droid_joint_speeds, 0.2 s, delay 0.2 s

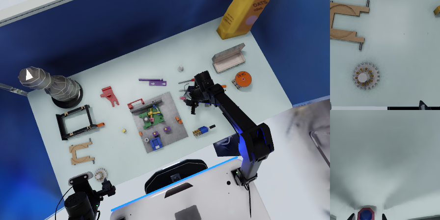R joints 4 119 82 -37 -25 127, 437 -204 18, 21 42 -88, -87 50 3, 23. L joints -9 56 61 -66 -4 -9, 230 272 194, 47 -1 -88, -2 -100 0, 79. Camera 284 -35 968, 14 -6 -99, -37 -93 0

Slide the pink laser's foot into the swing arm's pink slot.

[0.00, 0.01, -0.01, 0.01, -0.06, -0.01, 1.00, 0.00, 0.00, 0.00, 0.00, 0.00, 0.00, 0.10]
